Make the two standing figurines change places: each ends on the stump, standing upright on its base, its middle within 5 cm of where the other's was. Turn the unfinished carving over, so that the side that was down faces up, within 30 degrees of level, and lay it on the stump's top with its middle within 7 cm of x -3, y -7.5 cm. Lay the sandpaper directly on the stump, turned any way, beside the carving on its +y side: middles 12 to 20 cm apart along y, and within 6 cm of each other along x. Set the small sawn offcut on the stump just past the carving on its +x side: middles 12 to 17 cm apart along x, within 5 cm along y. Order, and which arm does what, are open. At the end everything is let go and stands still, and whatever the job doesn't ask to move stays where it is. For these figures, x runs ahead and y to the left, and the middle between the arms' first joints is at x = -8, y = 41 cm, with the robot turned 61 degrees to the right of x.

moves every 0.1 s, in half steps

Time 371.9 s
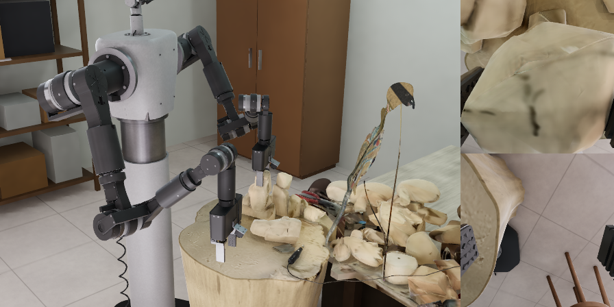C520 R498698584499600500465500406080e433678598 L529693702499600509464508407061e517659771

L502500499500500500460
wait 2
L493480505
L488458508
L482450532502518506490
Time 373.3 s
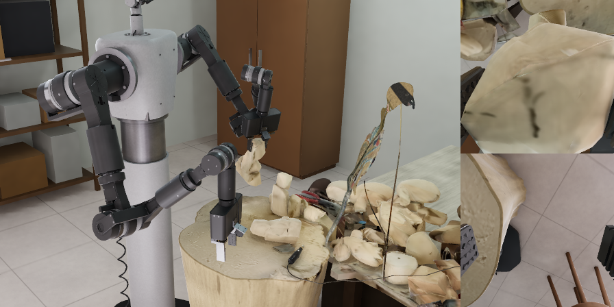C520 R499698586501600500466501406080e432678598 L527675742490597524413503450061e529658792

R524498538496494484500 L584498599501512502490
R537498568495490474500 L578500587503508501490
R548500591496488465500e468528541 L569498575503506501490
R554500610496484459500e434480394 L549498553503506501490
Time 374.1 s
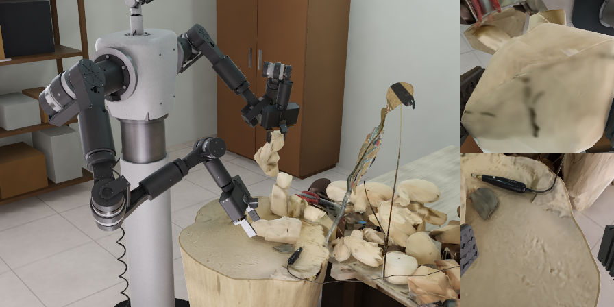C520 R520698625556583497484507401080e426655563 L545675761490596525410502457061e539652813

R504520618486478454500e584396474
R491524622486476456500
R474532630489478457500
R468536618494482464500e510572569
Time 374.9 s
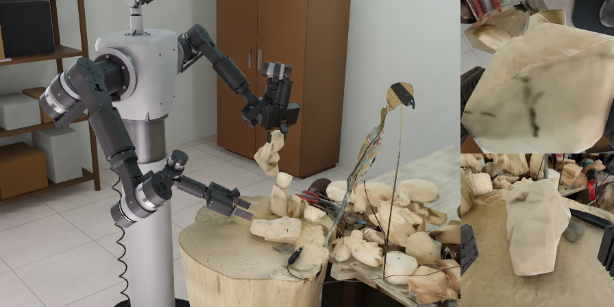C520 R517705663589544504506497400080e436659576 L545675762490596525410502457061e539651814

R492510507e506500504 Le506492504
R496504499e507496502
R497504499
R499504496
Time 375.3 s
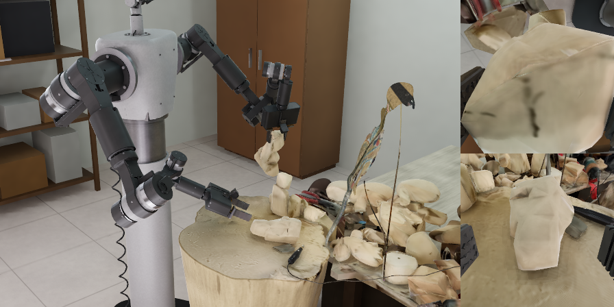C520 R516706664589545505507497400080e436660576 L545675762490596525410502457061e540651814

R497506499
R497504499
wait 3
R509510501496502489500
R517520500491502480500
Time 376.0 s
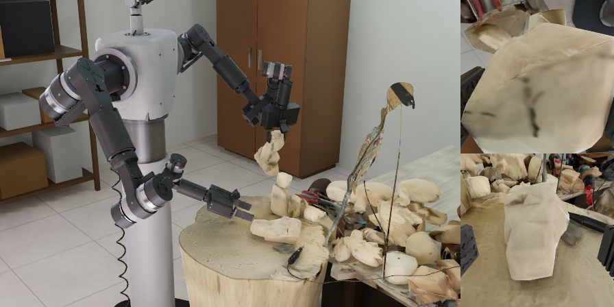C520 R518706663592539503505494400080e436661578 L545675762490596526410502457061e540650814

R525542504489502474500
R536552504487502471500
R534558507493500486500e502526540
R537554508
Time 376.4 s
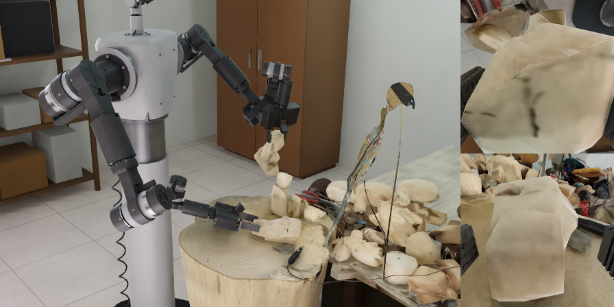C520 R525717664597526500504488401080e434668585 L545675762490596526410502457061e540650814

R534532505
R526518501
R515508501500500500460
R508502499500500500460
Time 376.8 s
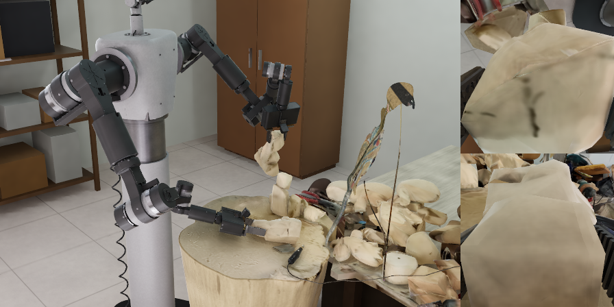C520 R529721664597526501504488401062e435668588 L545675762490596526410502457061e540650814

R503500501500500500460
R502500499498500501460
R500500500500500500460
R500498500499500498460
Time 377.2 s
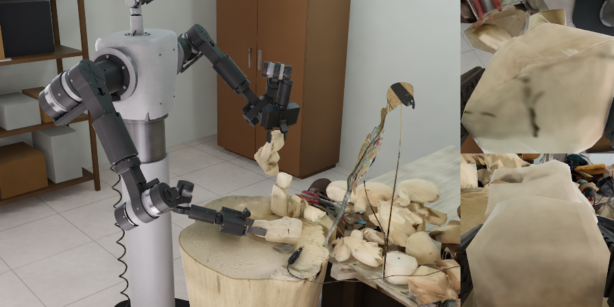C520 R529721664597526501504487401060e436668588 L545675762490596526410502457061e540650814

hold
hold
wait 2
R497486497489498500490
R492472494477496502490
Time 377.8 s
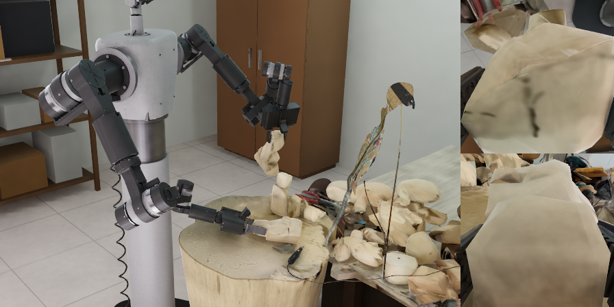C520 R529719664596527500505481402060e437667587 L545675762490596526410502457061e540650814

R484454491464494500490
R479442488453492500490
R479452488448490502490
R481464488444490503490
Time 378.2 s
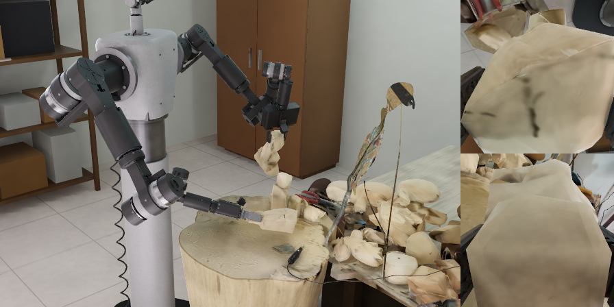C520 R524710661596528496511447416060e442661584 L545675762490596526410502457061e540650814

R481470488442488504490
R479472488440488504490
R479472488439488503490
R478470491442488504490
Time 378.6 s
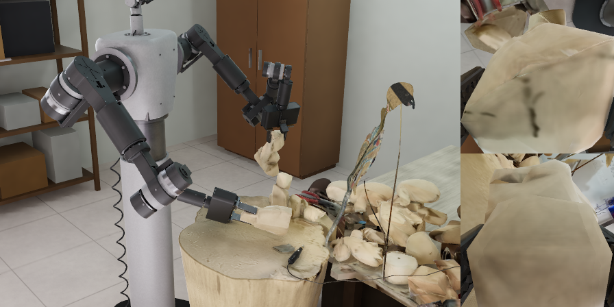C520 R519705657595528491520416450060e449655583 L545675762490596526410502457061e540650814

R477472489442490504490
R477474489442488504490
R475480490442488504490
R476482485442488504490
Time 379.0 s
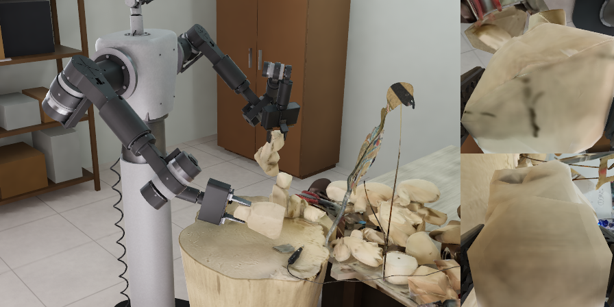C520 R514700654595527486526404494060e455649585 L545675762490596526410502457061e540650814

R475488490441488508490e542464523
R479490488442488510490e546462528
R481490494442488510490
R480492490440488511490
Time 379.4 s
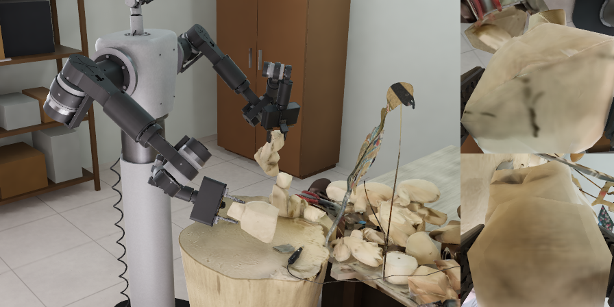C520 R509699651594528481533414539060e463643590 L545675762490596526410502457061e540650814

R478496491442488510490
R477498489442488510490
R475500490442488510490
R478500491442488510490
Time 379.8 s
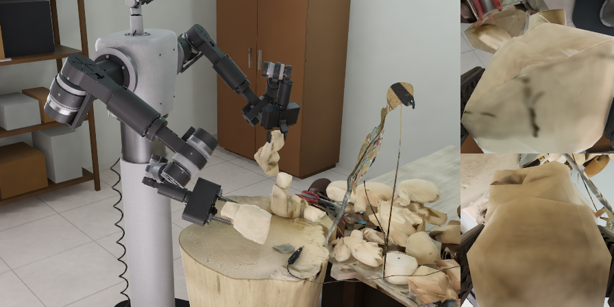C520 R503699648594527477535443575060e469639597 L545675762490596526410502457061e540650814

R478506491442488510490e529484551
R480510492442488510490e525488553
R481524494446490511490
R480540490452492513490
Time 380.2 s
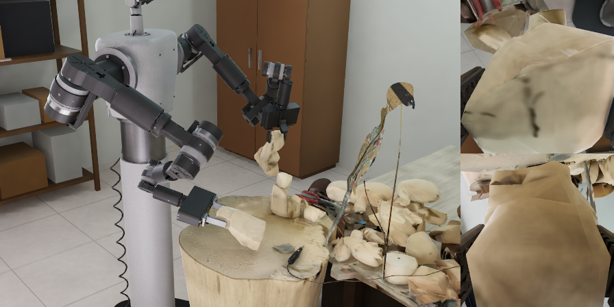C520 R499702645593525473531483593060e473638605 L545675762490596526410502457061e540650814

R485540495465494510490
R491532499477496506490
R494530500489498504490e484526497
R494532502e480530486
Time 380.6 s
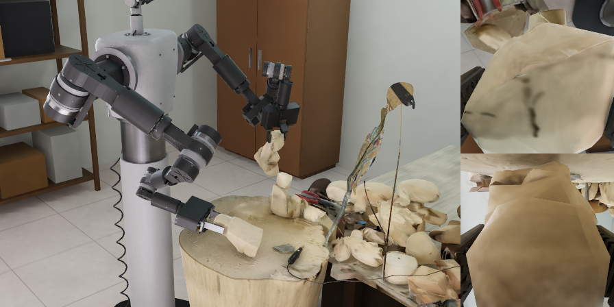C520 R498709646593524473528497596060e472641609 L545675762490596526410502457061e540650814

R494526500503500509490
R494520500504500518490
R497514499507500519490
R499512498507500519490
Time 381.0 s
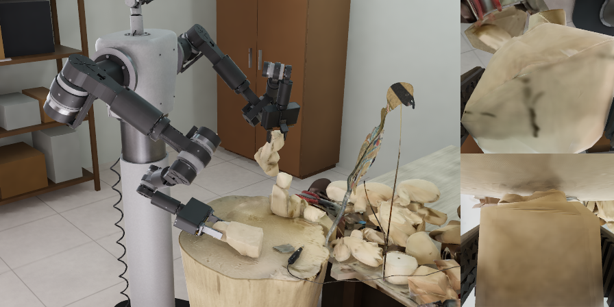C520 R496714646589537475528497596059e471641605 L545675762490596526410502457061e540650814

R501512497505500520490
R501512497505500520490
R501510497505500515490
R501508497505500513490
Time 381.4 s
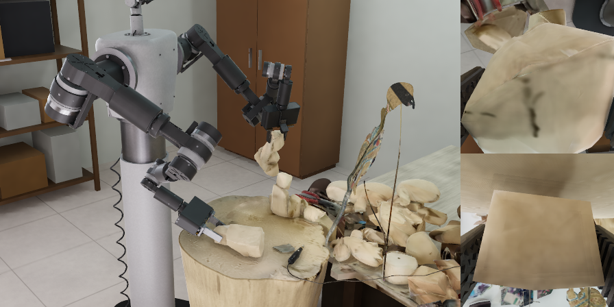C520 R496717647584550477528497596059e472636600 L545675762490596526410502457061e540650814

R501504497503500508490
R503498497
hold
hold
hold
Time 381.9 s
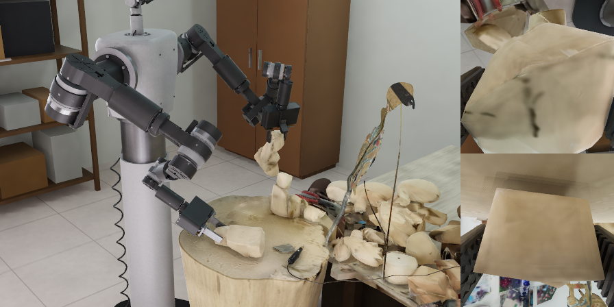C520 R496717646582552478528497596059e472635599 L545675762490596526410502457061e540650814

R498500501500500500522
R496498501500500500522
R498486501503504503516
R498474501506506504500
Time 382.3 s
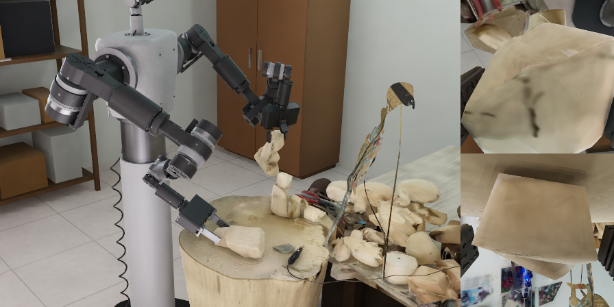C520 R495715646581553477530496595079e472633598 L545675762490596526410502457061e540650814

R501446502511512507500
R500426506516518509500e517444488
R525424521526528512500e516438486
R545434537534536518500
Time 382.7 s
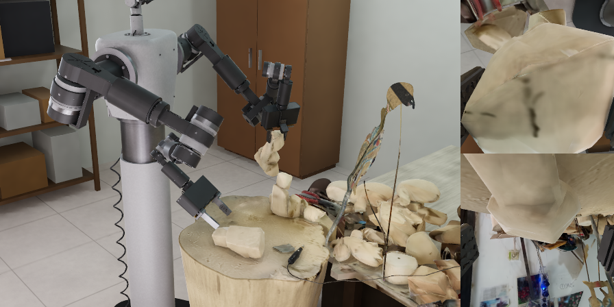C520 R497703649571565473546487588079e474625595 L545675762490596526410502457061e540650814

R562444544538540518500
R570452547541542519500
R573456550539544520500e504482499
R573458550539542520500e508488510
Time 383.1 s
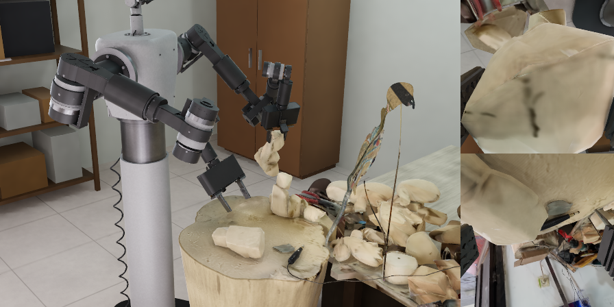C520 R510694660550583475573475564079e475621593 L545675762490596526410502457061e540650814

R571460555539542520500
R567464557537542521500
R563468563540542522500
R560472568540542522500
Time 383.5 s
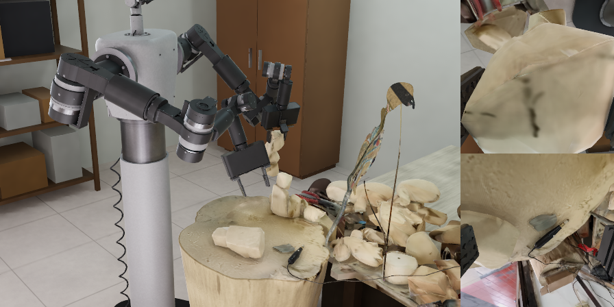C520 R524687670530595487592475530079e476622598 L545675762490596526410502457061e540650814

R559478570538542523500
R557480575540542522500e509534561
R555482578540542522500e507536566
R552488581540540524500
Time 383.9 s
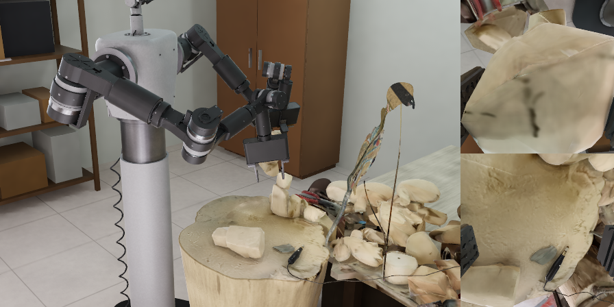C520 R536683685514599509599487494079e478627610 L545675762490596526410502457061e540650814

R551486582540540524500
R550484580538540524500
R544488569533534520500
R536490559527528516500
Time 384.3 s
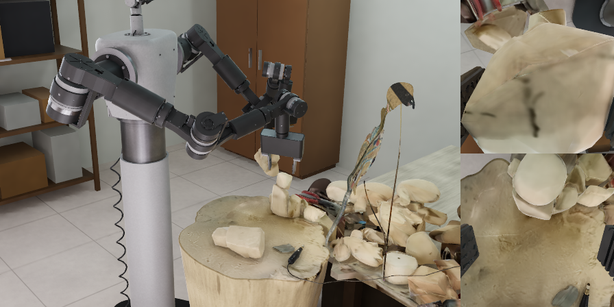C520 R546681700504595532594507466079e480629621 L545675762490596526410502457061e540650814

R523492541519520512500
R515494529513514508500
R507498514506506504500
R501500504
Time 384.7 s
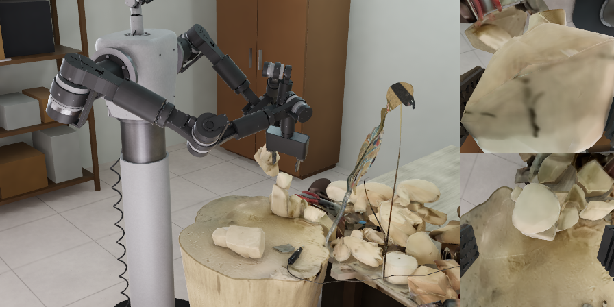C520 R549680705503592539590515459079e480629625 L545675762490596526410502457061e540650814

hold
hold
hold
R500516511
R499530522502498499500
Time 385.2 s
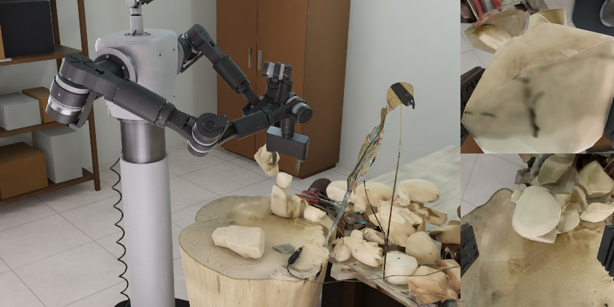C520 R550681706503592540590515459079e480630627 L545675762490596526410502457061e540650814

R499548532
R498562537500498500500
R496558531
R496548525
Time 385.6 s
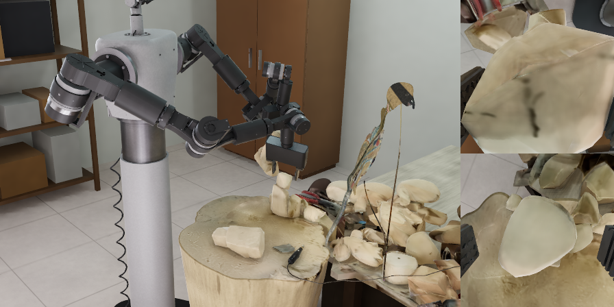C520 R550692712503592540591514460079e479633632 L545675762490596526410502457061e540650814

R497534516
R496524512
R498514507501500502460
R499508504500500500460
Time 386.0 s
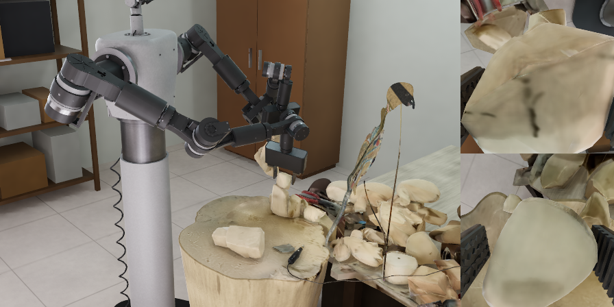C520 R549697714502592540591515460058e478634635 L545675762490596526410502457061e540650814

R499504503500500500460
R499500503500498500460
R500500500500500500460
R500500500500500500460
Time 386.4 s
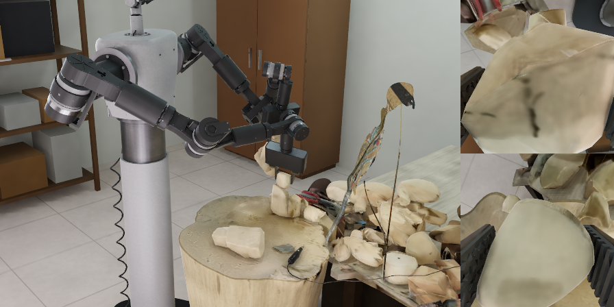C520 R550697714502592540591515461052e478634635 L545675762490596526410502457061e540650814

hold
R491482503
R483464506
R460460489498508501490
R439464471498516501490
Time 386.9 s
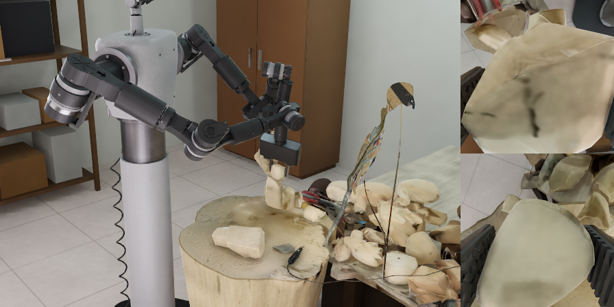C520 R543689715503592540589515457052e477636630 L545675762490596526410502457061e540650814

R420478450496522499490
R408490438496526499490
R418504442496522499490
R434512451496518501490
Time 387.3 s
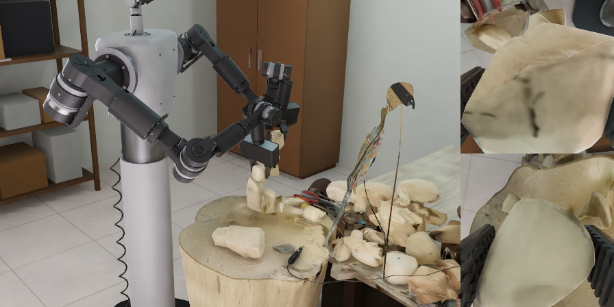C520 R526688704509593535579515441053e470645613 L545675762490596526410502457061e540650814

R465524474498510501490
R491532493e480530497
R497530499e485524505
R498524501
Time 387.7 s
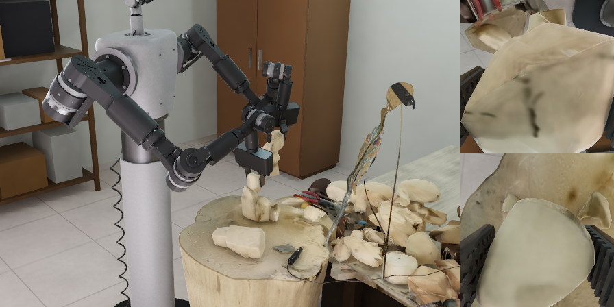C520 R523694701510593534577514438053e466650610 L545675762490596526410502457061e540650814

R500512500
hold
hold
hold
R500498500500500500528
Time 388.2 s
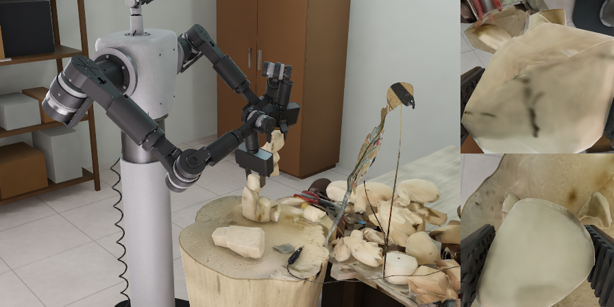C520 R523694701511593534578514438056e466650610 L545675762490596526410502457061e540651814

R499496498500500500528
R498486494500500500520 L503506480497492499490
R499476490 L505510460496484495490
R498452475 L507516432495474491490
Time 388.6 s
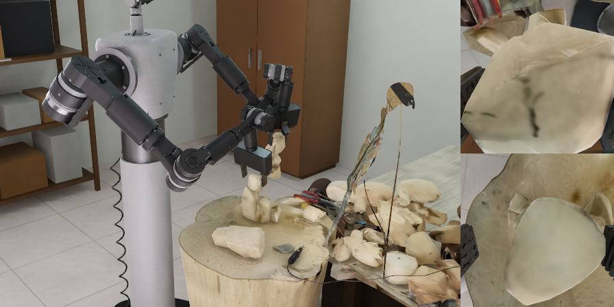C520 R522691701510593535578515439079e467649610 L546677756490597523414504449061e539651811

R499430462499502503500 L509522412494466489490
R522464426492510507500 L511526394492460488490
R544502397486516514500 L512528385491454486490
R551534386483518517493 L511528383491454486490e465516413
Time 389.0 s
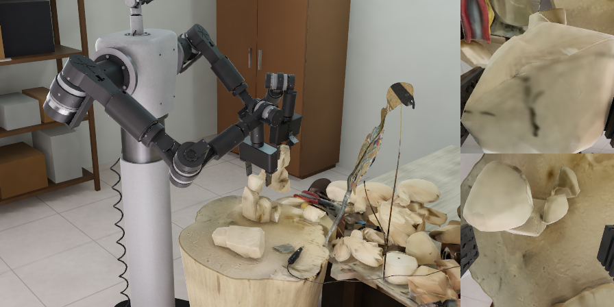C520 R526687685505596528572516433077e469644604 L550682735495599515436508424061e536652797

R554546389484516514494e502492489 L509530382491456486490e460514412
R548562396485516516494e500500500 L502536404490466491490
R543572406485518518500 L502540429494474494490
R538586416485518516495 L501538466499486496490
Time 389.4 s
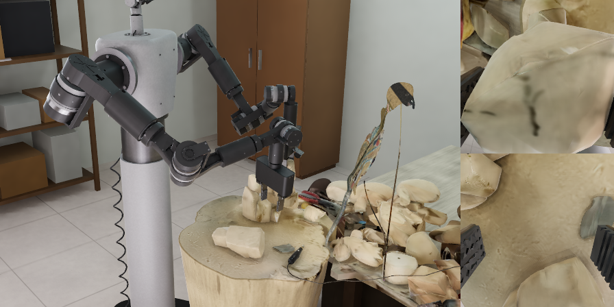C520 R536701663496599516561515422070e469642604 L552690717499600508457507410061e530654786

R534592424485518516500 L497536491
R526584437486516515500 L498530501
R523572451490512512500 L499524503
R516550467493508509500 L500512500
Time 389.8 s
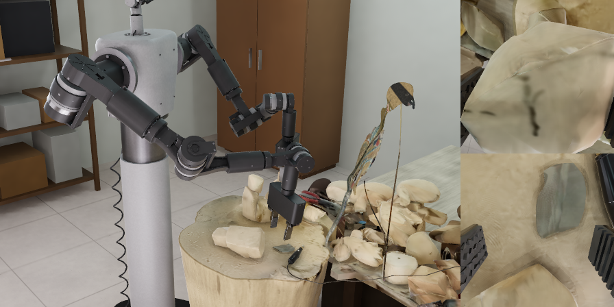C520 R541718649487599507551513415068e472640609 L551695716499600508457507410061e528656786

R510532480496506506500 L500504500
R507514491
hold
hold
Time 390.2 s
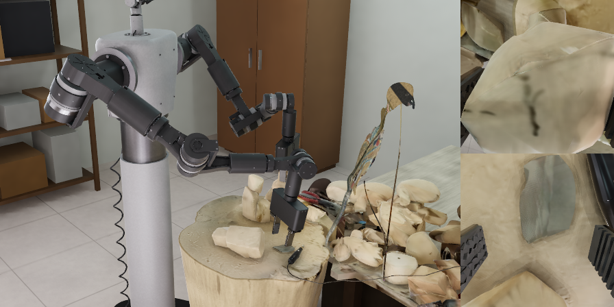C520 R542721647485599506550513414068e474639611 L551695716499600508457507410061e528656786

hold
hold
R503516501498502501500 L500500500500500500520
R504532501498504501500 L500500500500500500520
R499534504 L500500500500500500515
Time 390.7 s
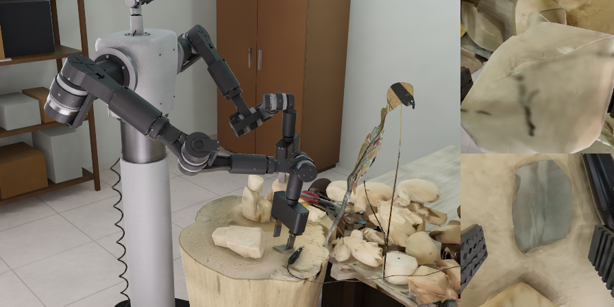C520 R543725647486599505548511413068e474639613 L551695716499600508457507410080e528656786

R497532503
R495530504
R495528504
R497516503
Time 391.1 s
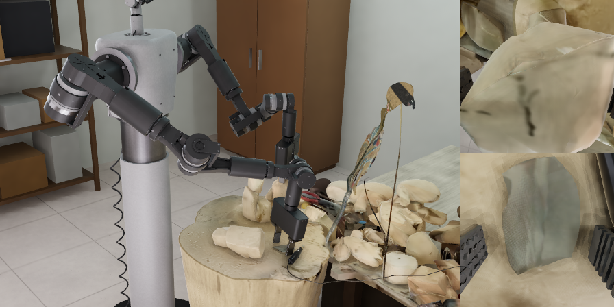C520 R543730647486599505548511413068e474640615 L551695716499600508457507410080e528656786

R498504501
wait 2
R498502501
R498504501
R500506500
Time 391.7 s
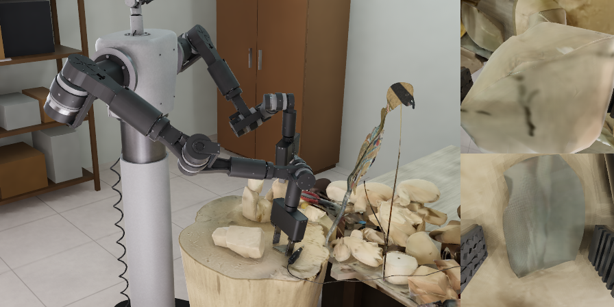C520 R543731648486599505548512413068e474640616 L551695716499600508457507410080e528656786

R500506500
R499504503
R498504501
R498506501
